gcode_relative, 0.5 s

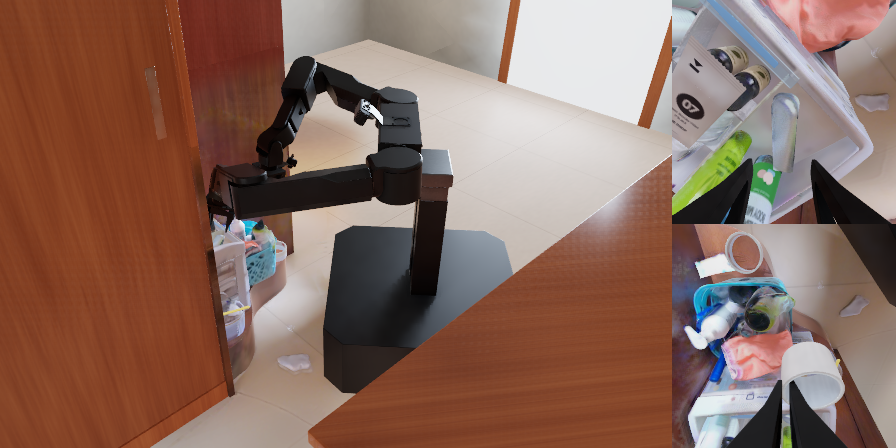R 512 -113 347, 9 10 -99, -69 72 1, 5. L 636 51 318, 19 9 -98, -98 0 -20, 44. Base. Camera 171 1504 1344, 6 -82 -56, -100 -7 0

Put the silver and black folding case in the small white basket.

T1 G91 G1 X0.5 Y-0.6 Z-0.3 A-0.1 B-0.2 C-0.4 S0.0
T2 G91 G1 X11.2 Y10.7 Z-35.0 A-0.2 B-0.5 C-0.7 S45.9
